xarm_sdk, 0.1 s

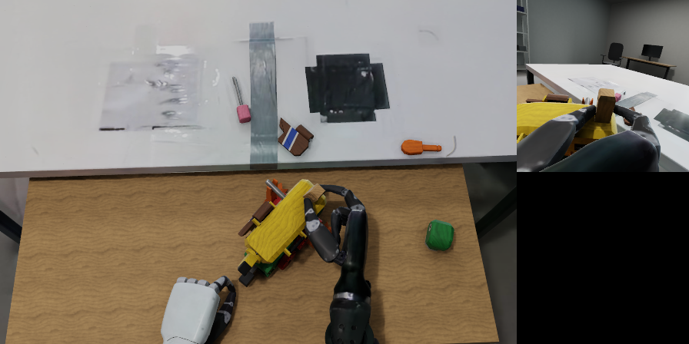R 468 -90 84, 68 74 0, 73 -67 15, 20, tips 0 105 168, 1 144 186, -13 98 116, -31 103 119, -51 105 116. L 341 31 -41, 48 -72 -50, 77 7 64, 0, tips 37 99 170, 37 122 179, 37 94 119, 53 96 115, 70 102 112. Camera 126 -17 905, 42 2 -91, 4 -100 0
right.set_servo_cartesian([467.9, -89.7, 84.3, 91.7, -81.3, 135.8])
right.set_gripper_position(196)
right.move_thumb(0.4, 105.1, 168.4)
right.move_index(1.2, 144.5, 185.8)
right.move_middle(-13.1, 97.9, 116.4)
right.move_ring(-30.8, 102.8, 119.0)
right.move_little(-51.4, 104.5, 115.5)
left.set_servo_cartesian([340.9, 31.3, -41.2, 128.1, 35.7, 58.6])
left.set_gripper_position(0)
left.move_thumb(36.9, 99.5, 170.0)
left.move_index(36.7, 122.4, 178.6)
left.move_middle(37.2, 94.0, 118.8)
left.move_ring(53.3, 96.2, 114.9)
left.move_little(70.4, 102.2, 111.5)

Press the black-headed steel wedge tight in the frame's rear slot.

right.set_servo_cartesian([468.5, -92.7, 84.0, 92.8, -81.5, 134.5])
right.set_gripper_position(0)
right.move_thumb(0.3, 104.3, 168.7)
right.move_index(1.2, 144.3, 185.7)
left.set_servo_cartesian([339.8, 31.4, -42.6, 128.0, 35.6, 58.6])
left.move_index(36.7, 122.3, 178.6)
left.move_little(70.4, 102.2, 111.4)
